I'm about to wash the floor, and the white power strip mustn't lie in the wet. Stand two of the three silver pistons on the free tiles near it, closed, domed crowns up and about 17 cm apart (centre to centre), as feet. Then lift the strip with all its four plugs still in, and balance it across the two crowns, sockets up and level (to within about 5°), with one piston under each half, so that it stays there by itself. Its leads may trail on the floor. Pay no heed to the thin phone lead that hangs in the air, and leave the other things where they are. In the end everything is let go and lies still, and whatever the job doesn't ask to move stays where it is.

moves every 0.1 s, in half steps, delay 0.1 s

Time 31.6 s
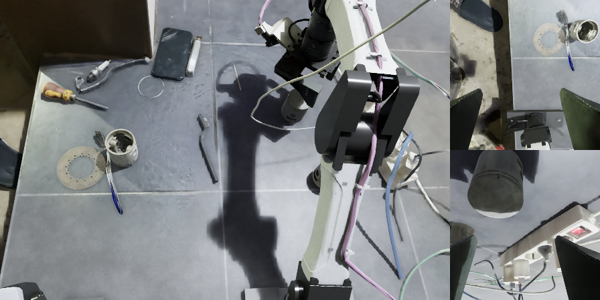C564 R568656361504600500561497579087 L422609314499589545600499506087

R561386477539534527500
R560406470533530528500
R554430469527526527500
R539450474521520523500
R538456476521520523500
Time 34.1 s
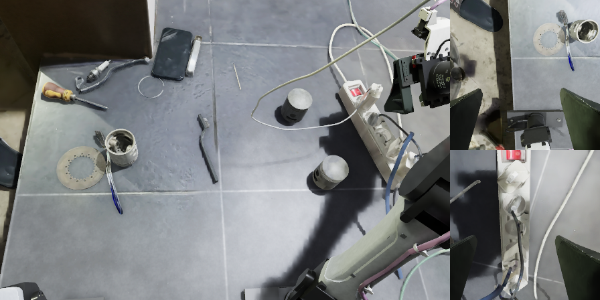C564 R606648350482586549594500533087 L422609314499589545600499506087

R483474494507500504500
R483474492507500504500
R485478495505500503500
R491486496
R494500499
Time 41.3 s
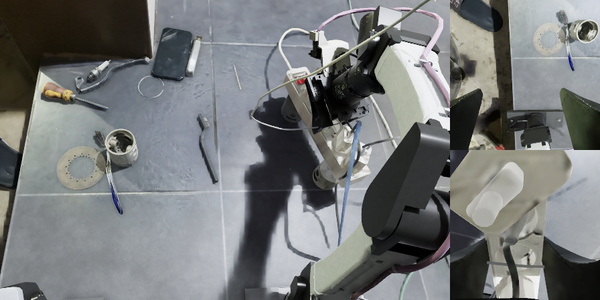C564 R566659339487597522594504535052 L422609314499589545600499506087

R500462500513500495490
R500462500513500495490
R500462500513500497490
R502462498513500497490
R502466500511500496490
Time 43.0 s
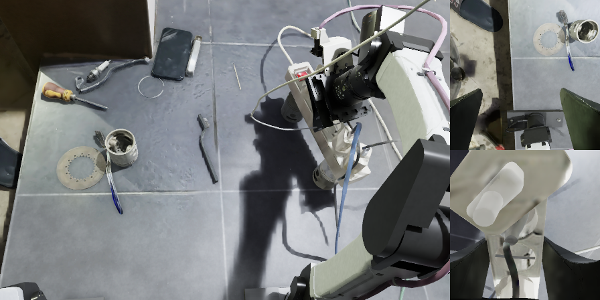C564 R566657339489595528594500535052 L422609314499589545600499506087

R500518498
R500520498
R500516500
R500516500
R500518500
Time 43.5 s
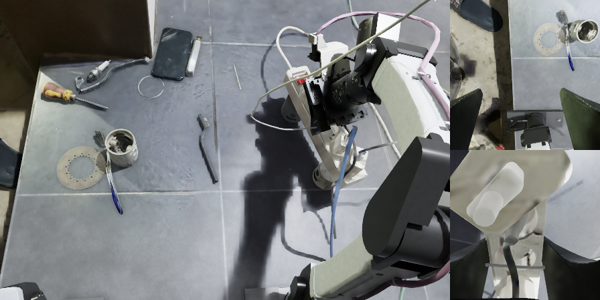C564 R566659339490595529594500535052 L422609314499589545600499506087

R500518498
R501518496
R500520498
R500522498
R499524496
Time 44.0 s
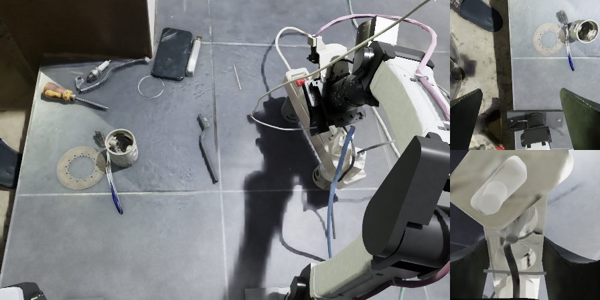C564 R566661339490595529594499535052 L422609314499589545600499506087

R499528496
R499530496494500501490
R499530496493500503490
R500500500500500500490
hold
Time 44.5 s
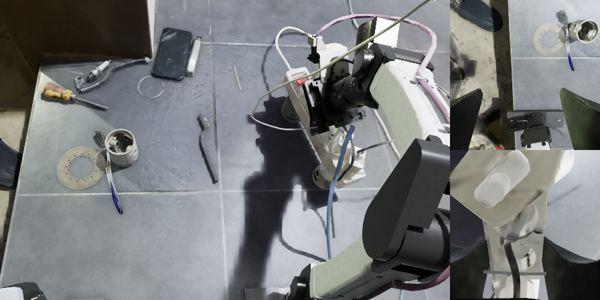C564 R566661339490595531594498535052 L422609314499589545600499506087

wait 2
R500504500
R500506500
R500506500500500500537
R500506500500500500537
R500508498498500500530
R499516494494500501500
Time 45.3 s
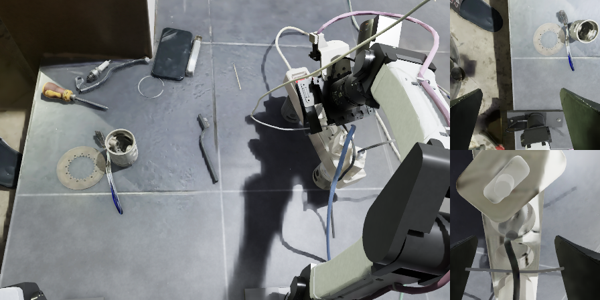C564 R566659340491594534594497535087 L422609314499589545600499506087

R499520494493500503500
R497520493493500503500
R497520493494500501500
R498500500494500501500
R498478508
R500432516
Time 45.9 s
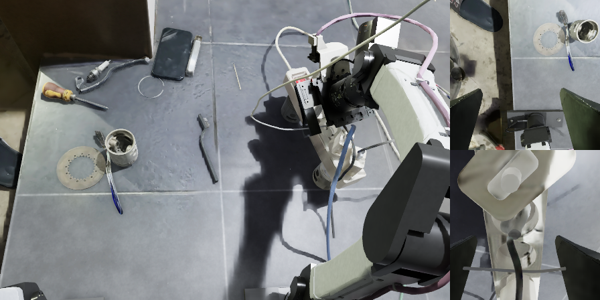C564 R565660338490595529594499535087 L422609314499589545600499506087

R503388533506500499500
R502360535520500502500
R503354531527500506500
R500368520531500509500
R498372516536500512500
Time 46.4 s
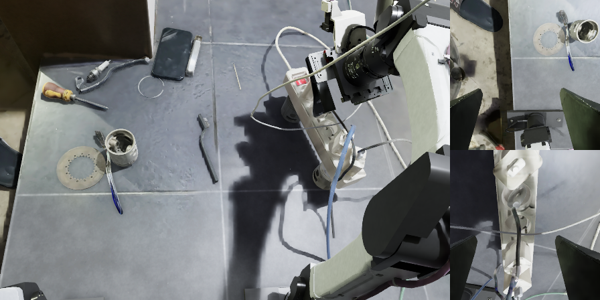C564 R565638342488593535593499536087 L422609314499589545600499506087

R502408509529500509500
R503438503519500506500
R502464502511500505500
R506472501510500502500
R508474502510502502500
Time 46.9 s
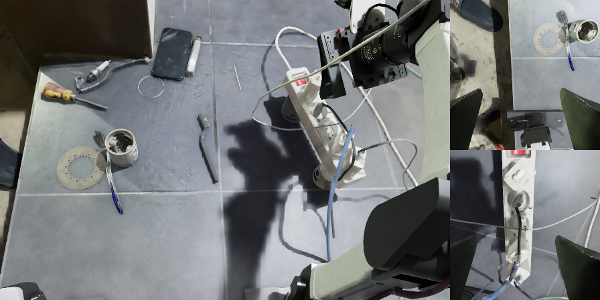C564 R564630343484589542593499536087 L422609314499589545600499506087

R508474502508502502500
R505474503508500500500
R502478500506500499500
R500488498
R502496498
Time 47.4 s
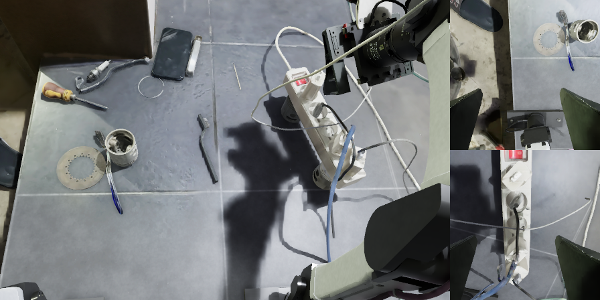C564 R565626343484587546594498535087 L422609314499589545600499506087

hold
hold
hold
hold
hold
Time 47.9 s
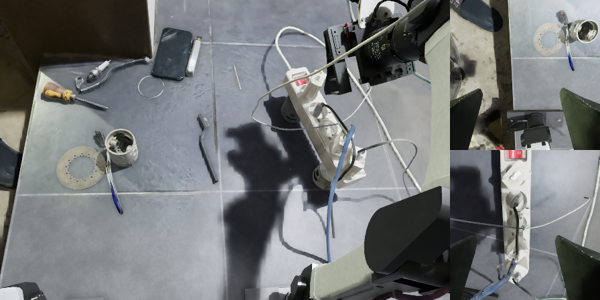C564 R565626343484587546594499535087 L422609314499589545600499506087

hold
hold
hold
hold
hold
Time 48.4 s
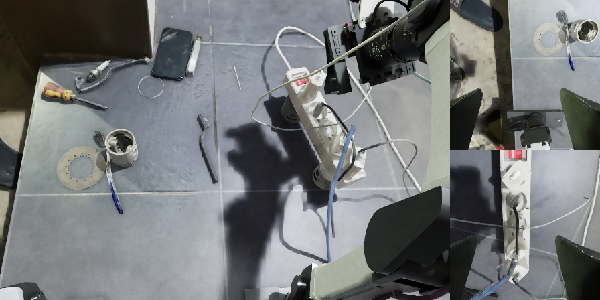C564 R565626343484587546594498535087 L422609314499589545600499506087

hold
hold
hold
hold
hold
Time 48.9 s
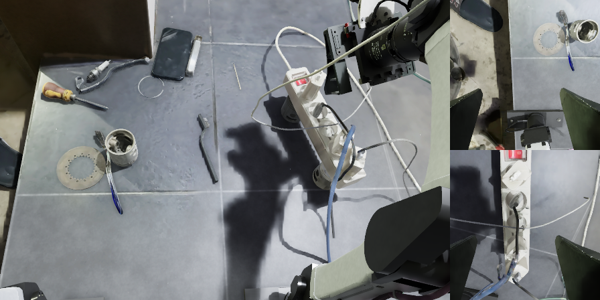C564 R565626343484587546594498535087 L422609314499589545600499506087

done
